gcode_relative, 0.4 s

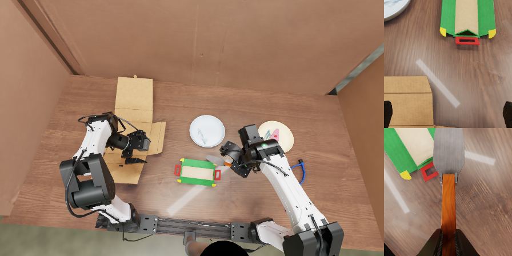R 238 -150 167, 8 13 -99, 86 -52 0, 11. L 276 228 141, 0 -68 -73, -100 1 0, 90. Camera 17 28 932, 44 2 -90, 8 -100 2

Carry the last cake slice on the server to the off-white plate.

T1 G91 G1 X-5.6 Y37.2 Z-1.1 A0.0 B0.2 C15.6 S0.0
T2 G91 G1 X0.0 Y0.0 Z0.0 A0.0 B0.0 C0.0 S91.1
